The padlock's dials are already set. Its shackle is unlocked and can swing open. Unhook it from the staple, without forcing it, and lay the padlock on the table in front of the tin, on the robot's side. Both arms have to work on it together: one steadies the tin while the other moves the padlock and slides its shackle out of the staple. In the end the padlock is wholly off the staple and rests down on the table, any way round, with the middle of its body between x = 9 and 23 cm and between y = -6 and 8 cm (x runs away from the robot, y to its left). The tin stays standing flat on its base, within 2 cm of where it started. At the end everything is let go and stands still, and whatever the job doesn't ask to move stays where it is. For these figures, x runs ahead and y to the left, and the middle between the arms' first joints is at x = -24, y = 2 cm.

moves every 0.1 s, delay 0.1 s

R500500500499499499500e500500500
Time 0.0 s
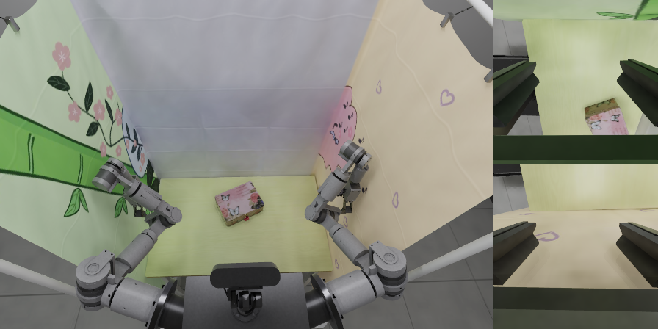C557 R616799390503600498500502600075e576769366 L391798385502600499495501600076e430766361

R502501501498497498500e500501499 L503500500
R502502501496494496500e498503497 L504500500
R502503500493490493500e497505495 L503500500
R502505500490487491500e496507493 L502501500
R502506501488485489500e495508492
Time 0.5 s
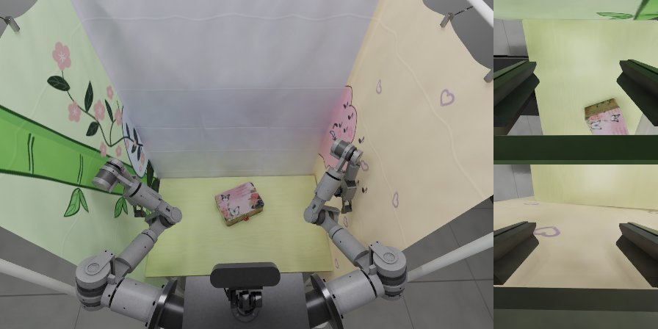C557 R616801390514598488487514598075e574772363 L391798385502600499495501600075e430766361

R501506501486483487500e494509491
R501506501484481486500e494510489
R501506502483480485500e494511488
R501506502482479483500e493512487
R500505503481477482500e493512485
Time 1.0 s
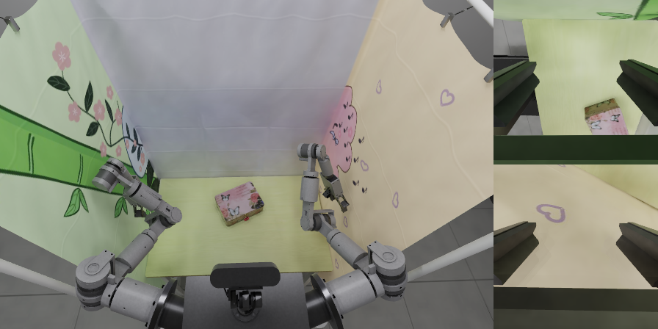C557 R616804390549583472463549579075e571777357 L391798385502600499495501600075e430766361

R499505504479477481500e493512485
R498504505478477479500e493511485
R497503506478477479500e493512484
R495503507478478479500e494511484
R494504507478479478500e494511484
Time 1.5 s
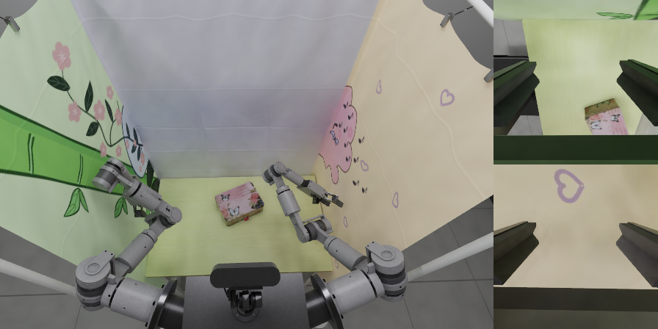C557 R613807392587543476466588534075e567784347 L391798385502600499495501600075e430766361

R493504507479480479500e495510484
R491504507479482479500e495509485
R491504507480483479500e495508486
R491503506481484481500e497509485
R491503505483487482500e497508487
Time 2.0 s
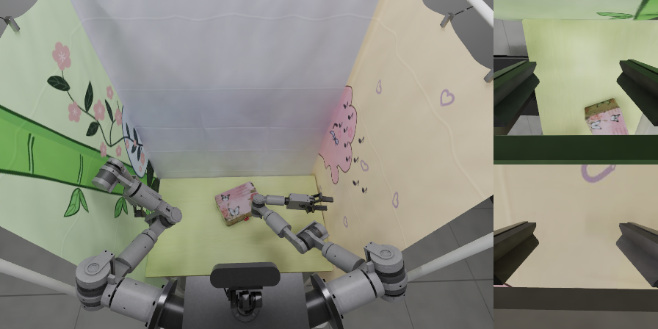C557 R608809395600500502501600491075e564789339 L391798385502600499495501600075e430766361

R492504505485488482500e497505490
R493503505486490484500e498505490
R493503503489492487500e498504492
R495502503491494490500e499504494
R497502502493496492500e500503496
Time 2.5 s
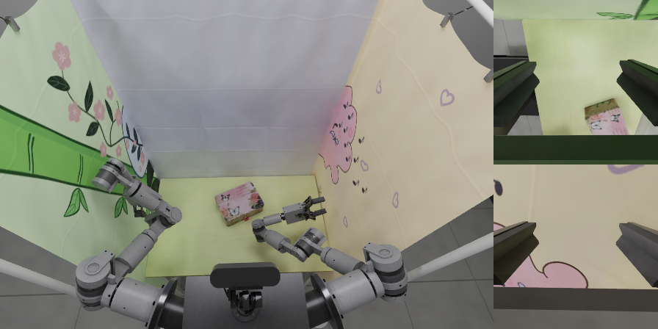C557 R604811397594475523531591473075e563792333 L391798385502600499495501600075e430766361

R500501501496498496500e500501499
R501499502e501501500
R503500501
R502500501
R502500501
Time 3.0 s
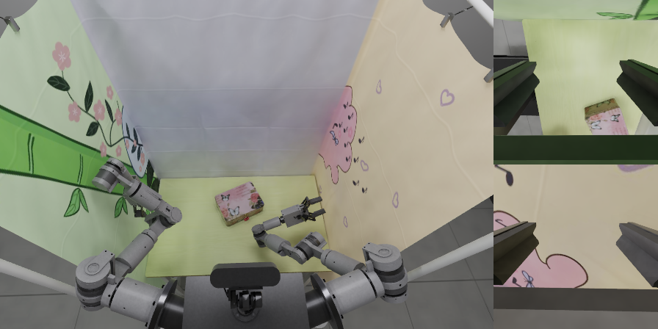C557 R602811397592472526535589470075e563792331 L391798385502600499495501600075e430766361

R502499501
hold
hold
R500501501e498497504
R499502503499499499500e499499501
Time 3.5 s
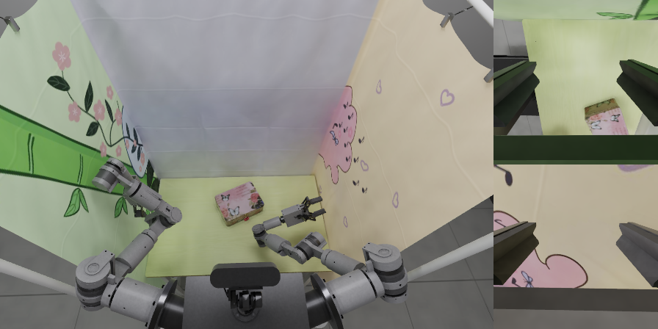C557 R603812397593472526535589470075e563793331 L391798385502600499495501600075e430766361

R498503505497497498500e502504495
R496504508496495498500e505506491
R495506509494494497500e505507489
R494506510492493496500e506508487
R493506512492492495500e506509484
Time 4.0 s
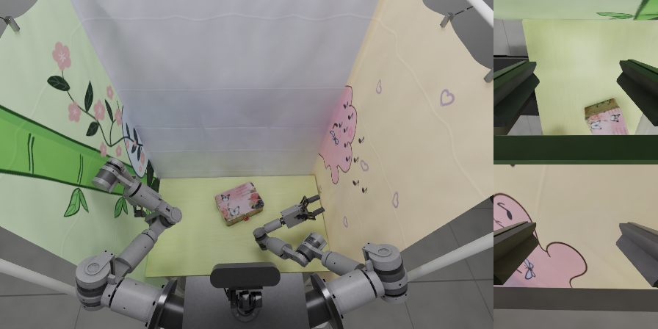C557 R600814402588470538543583465075e566796327 L391798385502600499495501600075e430766361

R492507511491492493500e506509484
R489506512490491491500e507510482
R488506511489491490500e508511478
R486504510489491488500e509511477
R485504508489491486500e509510475
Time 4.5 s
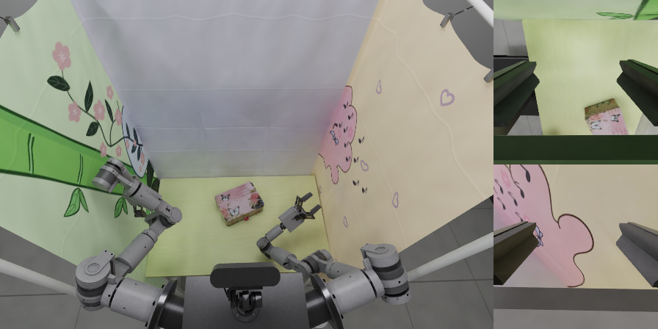C557 R593816408574465557563566459075e570802316 L391798385502600499495501600075e430766361

R483504507489491484500e509510474
R483505505488492483500e511510473
R482506503488493482500e511509472
R482507500488493480500e510507473
R481509499488493479500e511506472
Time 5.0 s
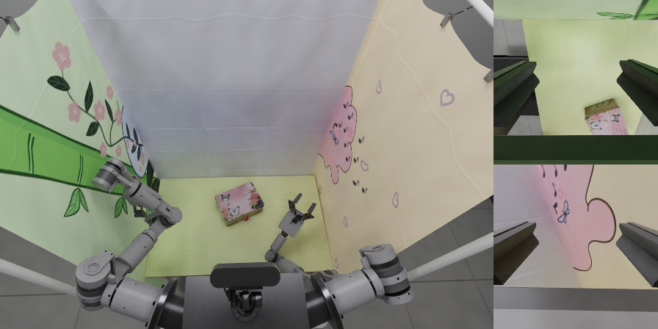C557 R584818410550457575586530459075e576806303 L391798385502600499495501600075e430766361

R481512497489494478500e510505475
R482514495490495478500e509503477
R483516494490495478500e509503476
R484517493490496479500e509502476
R486519492491496481500e508501479
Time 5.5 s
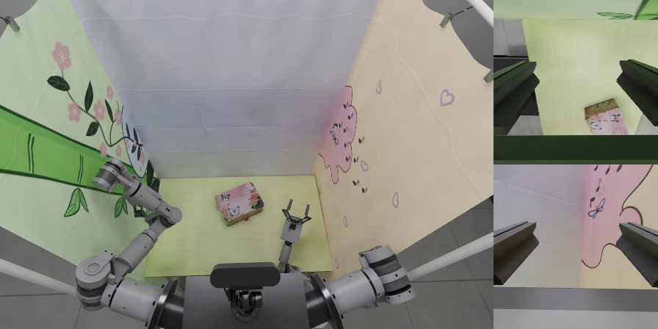C557 R574825407524456586593484466075e582808290 L391798385502600499495501600075e430766361

R488519493492496483500e507500482
R490517493493497485500e505500485
R493515494495498488500e504500489
R496512496496499491500e503500494
R498508498497499495500e502500495
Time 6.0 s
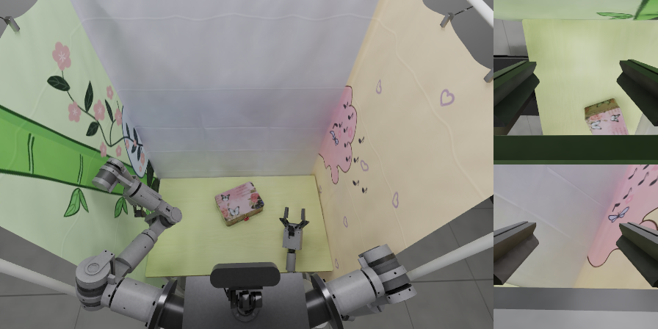C557 R569832403508460591586457473075e585809283 L391798385502600499495501600075e430766361

R500504499e501500499
R501502500
hold
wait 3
R497501501500500499500e500500502
R489503504498499495500e500500500
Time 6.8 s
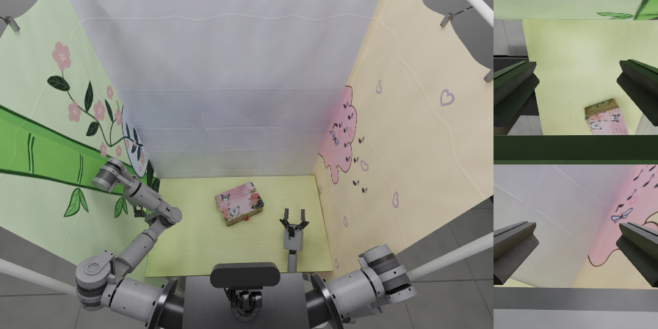C557 R569834403507462592585454475075e585808281 L391798385502600499495501600075e430766361

R479505507496497488500e501500494
R471508509494495482500e502499490
R463510509493494477500e503499487
R458514507492494472500e503499486
R456517505493493468500e503498485
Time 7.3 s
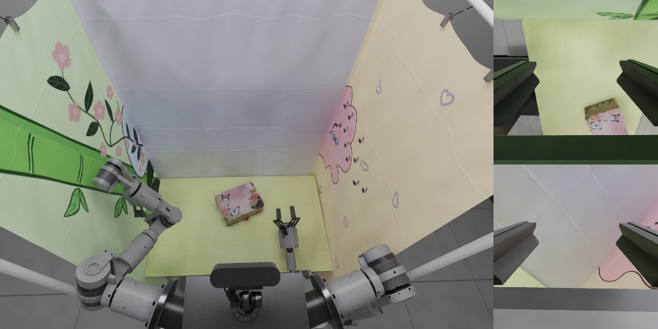C557 R552838407486472595563423487075e587808277 L391798385502600499495501600075e430766361

R457519502494493465500e504498485
R461522499495494462500e504498484
R467524495496494460500e504497483
R475522493498494460500e504497483
R484520493499495461500e504497484
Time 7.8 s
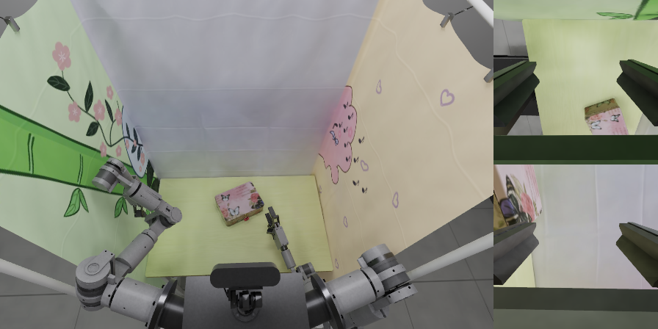C557 R532849406463498593494400495075e589807268 L391798385502600499495501600075e430766361

R492517493500497463500e504496485
R498513494501498466500e503496487
R502510495501498472500e502497489
R505506496501498477500e502497491
R506504497500499483500e502498493
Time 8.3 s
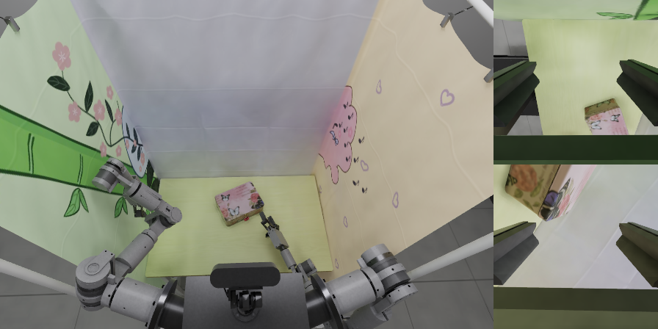C557 R531856403463517591439421490075e591805262 L391798385502600499495501600075e430766361

R504502498500500490500e501499496
R502501499500500496500e500500499
hold
hold
hold
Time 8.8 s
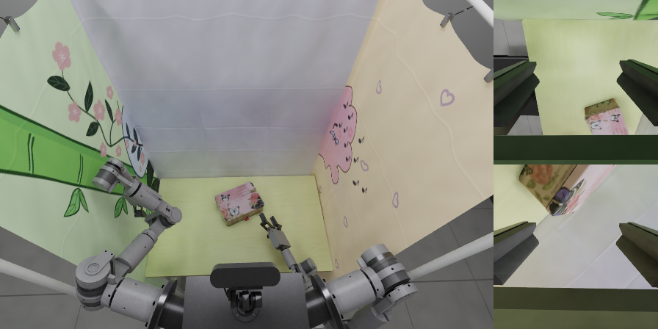C557 R533856403464520591432428489075e591805260 L391798385502600499495501600075e430766361

hold
R497503500e499501502
R488508499498498496500e498501504
R477515497496496492500e497502507
R468521495496494487500e496504511
R464524494495493484500e496505514
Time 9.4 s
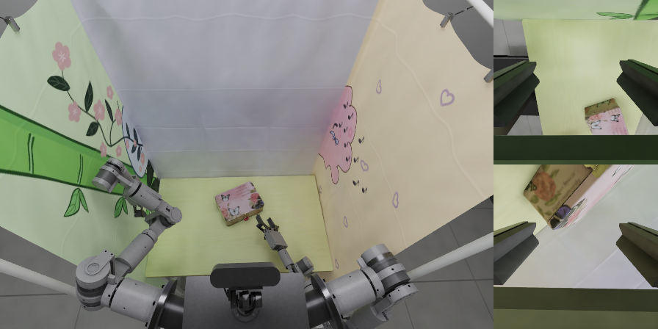C557 R524863401463529588424436489075e590806263 L391798385502600499495501600075e430766361

R463526491495492481500e495505516
R465524489497492478500e491504516
R471523489497492477500e492504518
R478518491500491472500e493504519
R486514493500493474500e494504520
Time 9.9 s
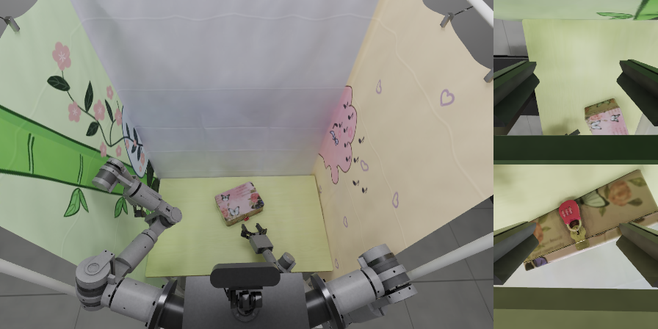C557 R508876394467549581406473478075e587808272 L391798385502600499495501600075e430766361

R494509496502494474500e495503519
R500503499504495476500e495503518
R504499501504496478500e496502515
R506496503504497482500e496501513
R505494503503498487500e498501509
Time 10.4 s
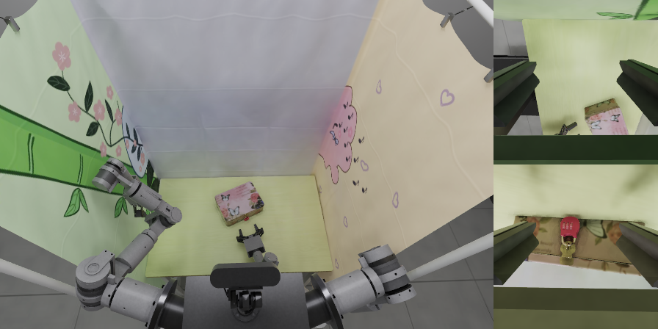C557 R508878393482554582407517469075e585809280 L391798385502600499495501600075e430766361

R503496502502500493500e499501506
R501498501e500500502
hold
hold
hold
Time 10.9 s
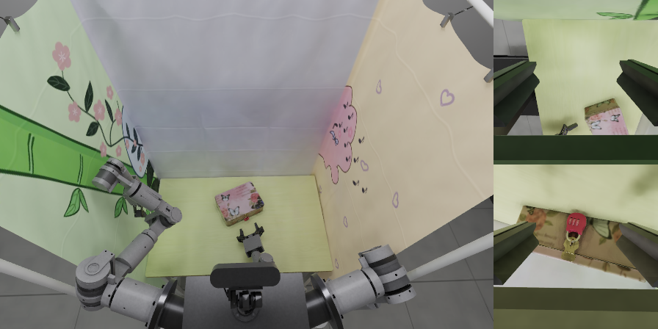C557 R509877394486554583408524469075e584810282 L391798385502600499495501600075e430767361

hold
L499500501e500501500
L496501507501501503500e499503499
L493503516503502506500e499507496
L492505524504503508500e498510495
L493506532506504510500e497513493
L497507539508504510500e497515491
L503509544509505509500e496516490
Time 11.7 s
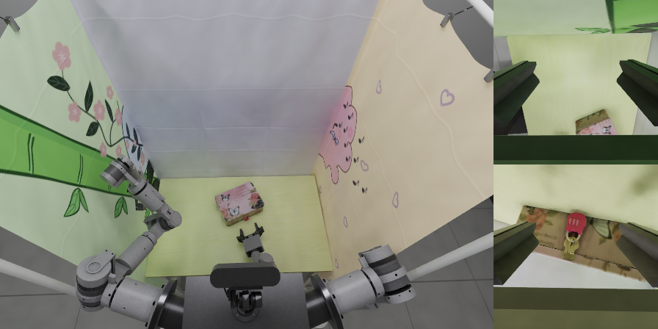C557 R509877394486554583408524469075e584810282 L388800399487599508500492600075e429772357

L512512549510507508500e495518489
L524515551511507506500e494519488
L537520550511508502500e494520486
L549527545510508499500e493520485
L561533538509507496500e492521484
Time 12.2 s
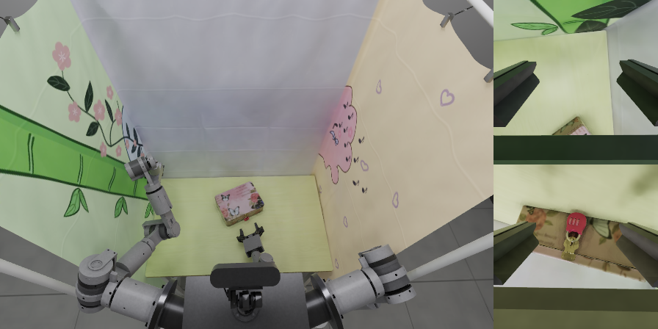C557 R509877394486554583408524469075e584810282 L403809427481593530512472595075e427782350

L569539527507507492500e492520483
L576545515504506488500e492520482
L579548502501504486500e492518483
L578550490498502485500e492517482
L575550480495501484500e492516482
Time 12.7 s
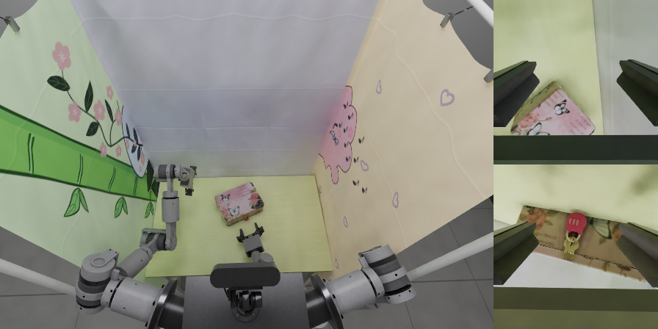C557 R509877394486554583408524469075e584810282 L444833435505592538511462592075e423792341

L568547473494499484500e492515483
L561543468492498485500e492514484
L552539465491497487500e493511486
L542532468492496489500e494510487
L533526472492497491500e495508490
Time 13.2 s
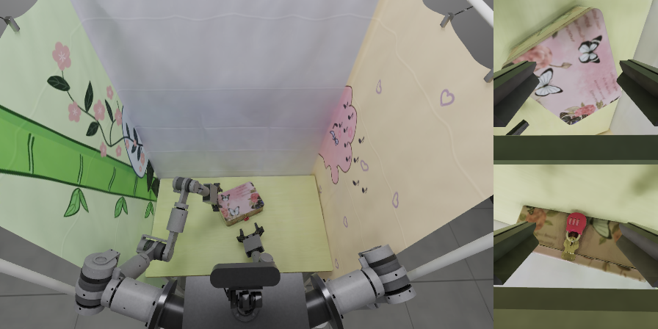C557 R509877394486554583408524469075e584810282 L476855420529592527497473596075e420799333

L523517480494497493500e496505493
L512510488497498496500e497503495
L504503496e499501498
hold
hold
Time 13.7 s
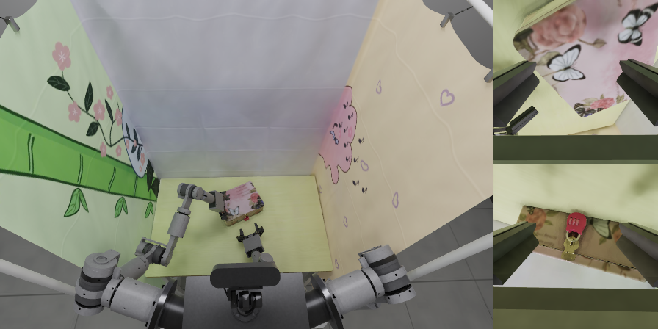C557 R509877394486554583408524469075e584810283 L483860414534591522493479597075e418801331

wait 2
R500501501499500500490 L500501500500500500460
R500501502499500501490 L500502500500500500460
R499501502499500501492e511505514 L500502500500500500460
R500502502e513506518 L500502500500500500460
R501501504499499500500 L500502500500500500474e493500505
R500501503498499501500 L500502500500500500489e492500505
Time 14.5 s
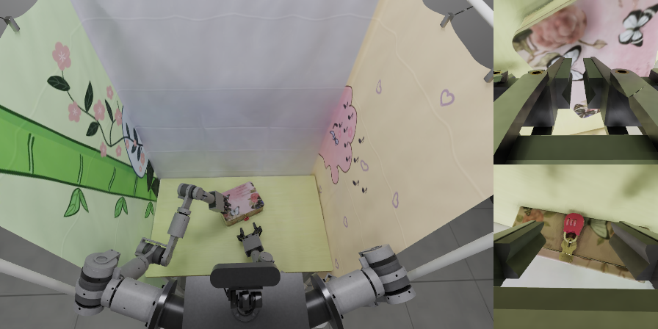C557 R508878394485555582408522468064e587811287 L483861414535591522493479597000e418801331

R500501502
R500501502499500501500e508503516 L499501501
R500501502e509504519 L499502500
R501501504499500500493
R499501503498500500493 L500502500
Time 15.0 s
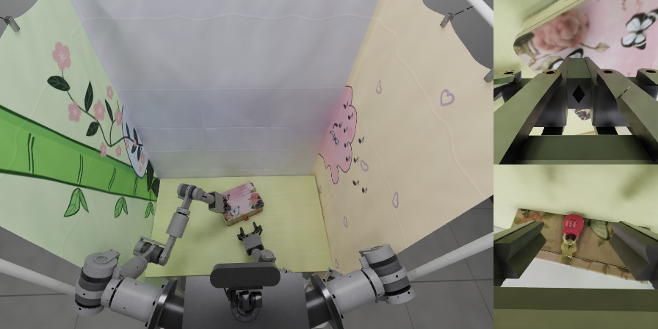C557 R508879395483557580408520467063e590812292 L482861414534591522493479597000e416801331

R500501502498500500494 L500502501
R500501502e507502515 Le494499505
R499501502499500501500e508502518 L500502500e493499505
R500501503 L499502501
R500501503498500500500 L500502500
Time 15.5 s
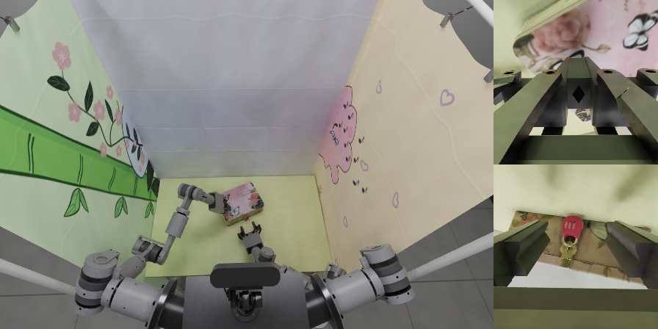C557 R508879396483559579407518467057e591813297 L482863414534591522493479598000e414801332

R499501503
R500501502499500501500e505501513 L500501500
R500501502499500501493e507501514 L500502500
R500501503499500500493 L500502501
R500501502498500501495 L500502501
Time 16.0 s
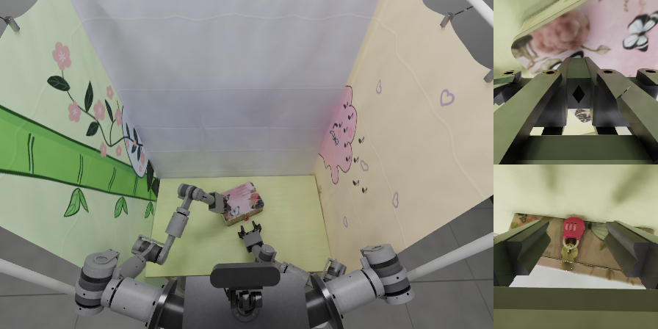C557 R508880397483560578407516467050e593813302 L482863414534591522493479598000e414801332

R500501502
R500502502e503500512 L499501500e495500504
R499502502499500500500e504500514 L500502500e495500504
R500501503498500500500 L499502501
R499501502 L499502500
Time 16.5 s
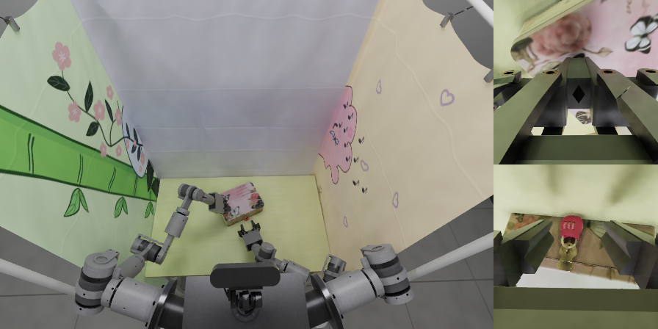C557 R507880398482562576407514466049e593813306 L482864414534591522493479598000e413801333

R499501502
R499500502
R500501502e504499511 L501501500
R500502502499500501500e505499512
R500501503 L500501501
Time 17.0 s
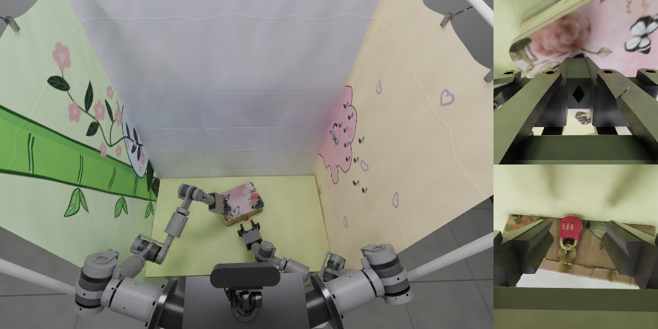C557 R507881399482563576407514466049e594813308 L482864414534591522493479597000e413801333

R499501503
R499501502
R500501502 L500501500
R500501502e502499510 L500502499
R499501501e502499511
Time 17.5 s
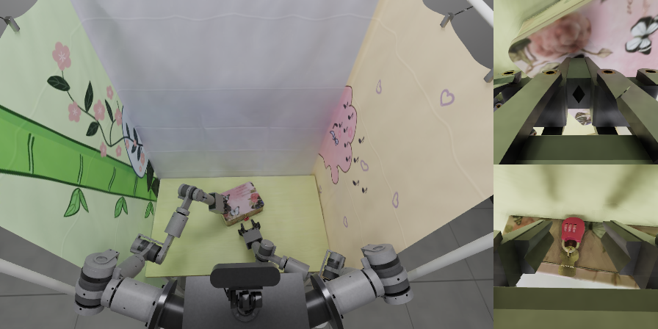C557 R507881400481563576407513467049e594812310 L482865415534591522492479597000e412801333

R499501502
R499501502 L500501501e496499504
R500501502 Le496499504
R500501502
R499502502 L500501500
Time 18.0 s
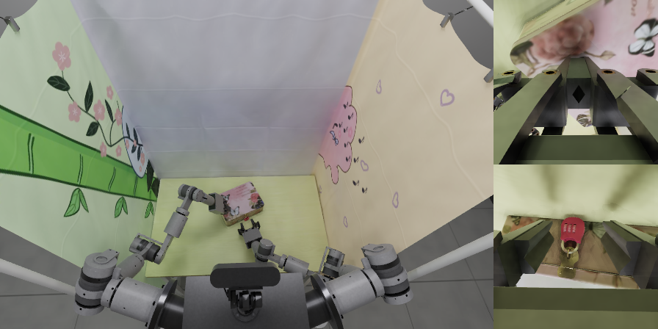C557 R507882401482563576407513467049e594812313 L482866414534591522493479598000e411802333

R499502502e501498509
R499501502e502498510 L501501500
R499501502 L500502500
L500501500
L500501500
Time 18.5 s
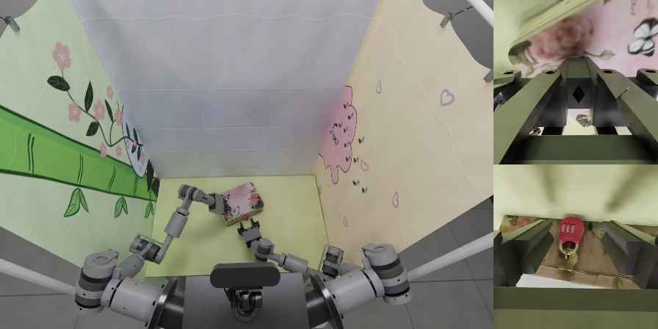C557 R507883402482563576407513467049e594812316 L482866414534591522493479598000e411802333

L500503500
L500503500
hold
Re502499508 L500502500
Re503499509 L500503500
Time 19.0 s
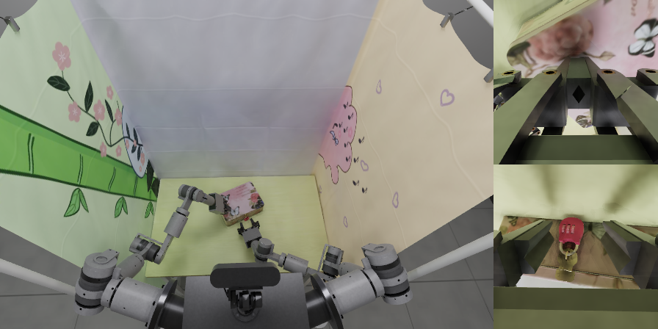C557 R506883402482563575407513466049e594811316 L482867415534591522492479597000e411802333

L500503499
L500502500
L500503500
L500500500
L500500500
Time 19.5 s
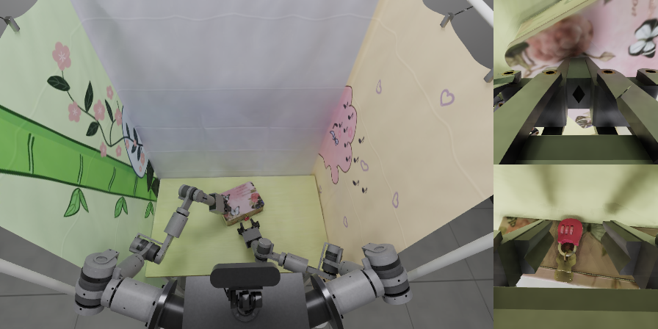C557 R506883402482563575407513466049e594811318 L483867415535591523492479597000e411802333

hold
hold
hold
L500502500
hold
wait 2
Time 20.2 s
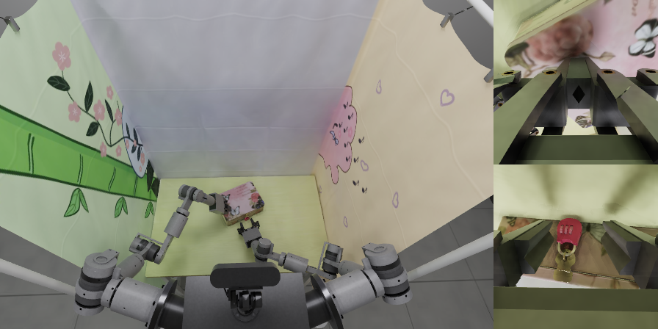C557 R507883402482563575407513466049e594811318 L483867415535591523492479597000e411802333

hold
R500501502
R501502503
R501502503
R501502503
R500501503
R500501503
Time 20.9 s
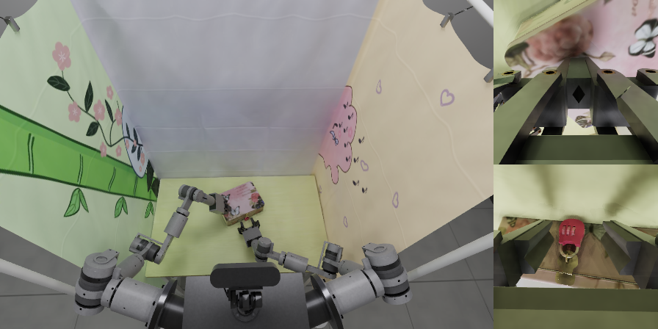C557 R507884403482563576407513467049e594811319 L483867415535591523492479597000e411802333

R500501503
R501502502e502498508
R501501502e502498509
R500501502
R500501502
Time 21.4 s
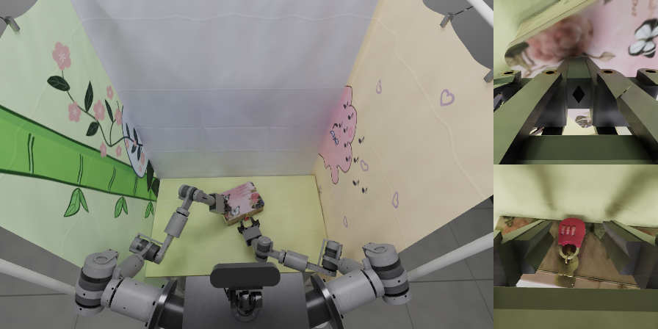C557 R507884405482563576407513466049e595810321 L483867415535591523492479597000e411802333

R500501502
hold
R500501501
R500501502
R499501502
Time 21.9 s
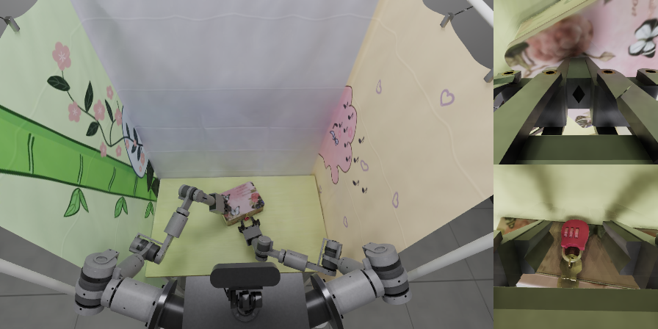C557 R507885406482563576407514467049e594810322 L483867415535591523492479597000e411802333

R499502501
R500501501
R500500501500500500495
R500500500500500500495
R500500500500500500491
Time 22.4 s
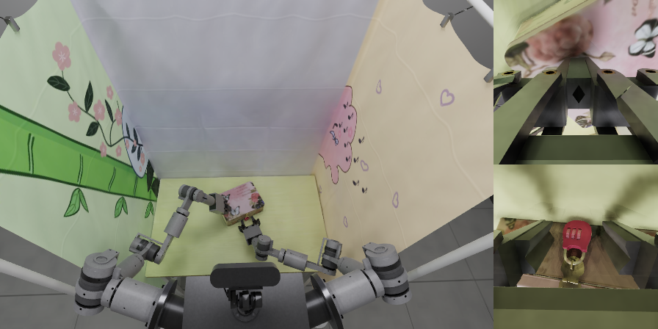C557 R508886407482563576407514467046e594810322 L483867415535591523492479597000e411802333

R500500500500500500491
R500500500500500500491
R500500500500500500491
R500500500500500500491
R500500500500500500491
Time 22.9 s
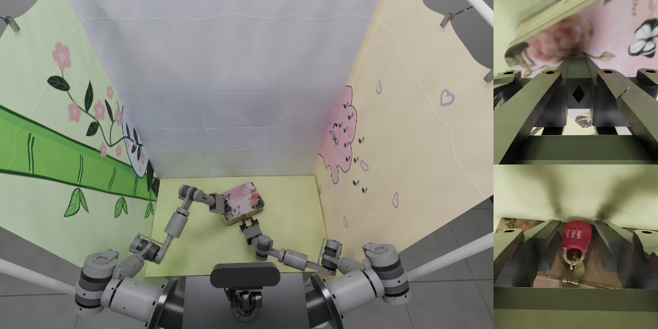C557 R508886407482563576407514467030e594810322 L483867415535591523492479597000e411802333

R500500500500500500491
R500500500500500500495
R500500500500500500495
R500500500500500500495
R500500500500500500506
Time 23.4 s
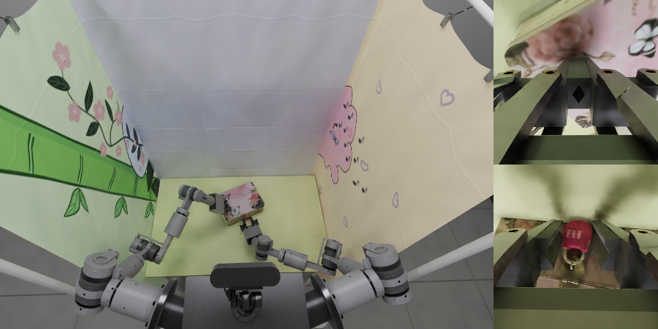C557 R508886407482563576407514467030e594810322 L483867415535591523492479597000e411802333

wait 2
R500500499498501501500e499500500
R500500499494504503500e495500497
R499499498489509507500e490500492
R498498495485512510500e487499490
R498498493482513512500e486499489
R498497493481514514500e485498488
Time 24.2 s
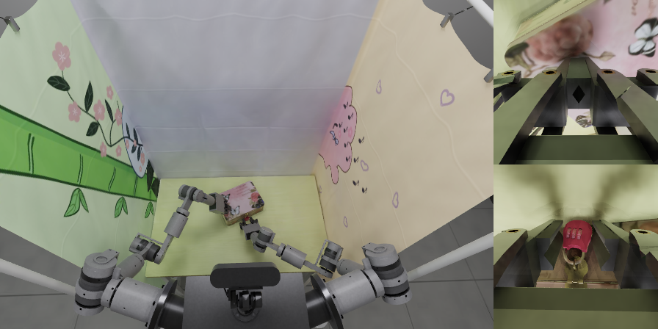C557 R507885406485576563402496481030e590809319 L483867416535591523492478597000e411802333

R498496493482513515500e486498489
R498496495485510513500e489498491
R499497497488508511500e491498494
R499497498493505507500e494499496
R500498499497502503500e498499498
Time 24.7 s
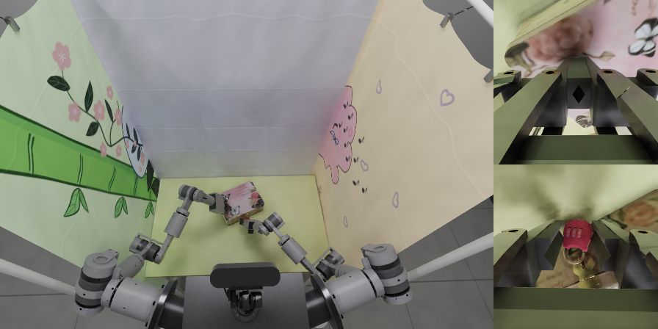C557 R507883404478586546403474502030e584809315 L483867416535591523492478597000e411802333

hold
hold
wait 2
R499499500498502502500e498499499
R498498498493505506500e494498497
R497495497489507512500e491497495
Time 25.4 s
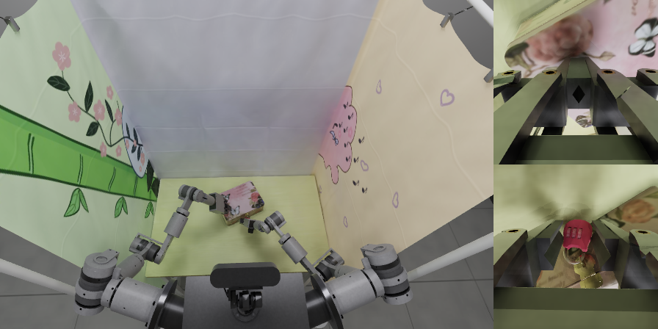C557 R506882403475587542405470507030e583808314 L483867416535591523492478597000e411802333

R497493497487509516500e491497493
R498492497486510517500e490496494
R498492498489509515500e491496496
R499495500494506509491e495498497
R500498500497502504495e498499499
